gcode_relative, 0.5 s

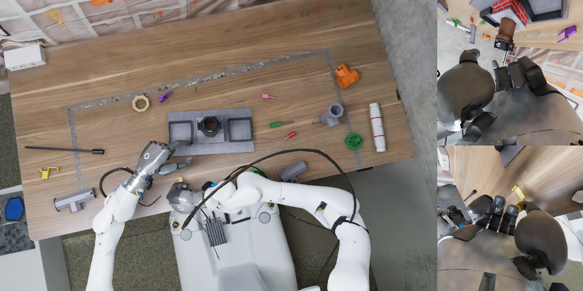R 370 135 53, 56 4 -83, 6 -100 -1, 9, tips -42 -150 235, -42 -167 234, -11 -127 172, 11 -127 167, 23 -134 139. L 483 81 177, 9 -78 -61, 94 -13 30, 34, tips -73 142 220, -73 188 222, -32 148 127, -13 151 125, 2 166 111. Camera 290 20 1384, 16 -3 -99, -21 -98 0

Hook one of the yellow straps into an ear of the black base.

T1 G91 G1 X-0.8 Y-0.1 Z9.3 A0.0 B0.0 C0.0 S0.0
T2 G91 G1 X0.0 Y0.0 Z0.0 A0.0 B0.0 C0.0 S36.4
